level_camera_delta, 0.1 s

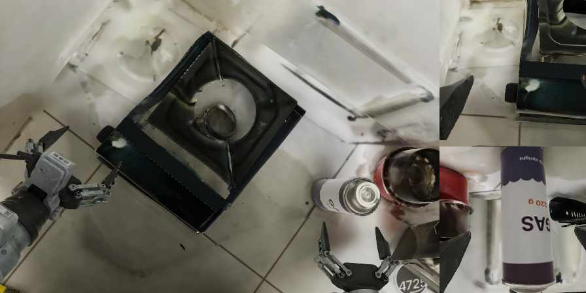R 328 749 -72, 9 52 85, -99 0 10, 101. L -127 689 67, 43 63 64, 83 0 -56, 101. Camera 869, 11 99 9, 99 -11 0

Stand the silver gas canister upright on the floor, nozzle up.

R494473482492499501501 L500500500500500500501
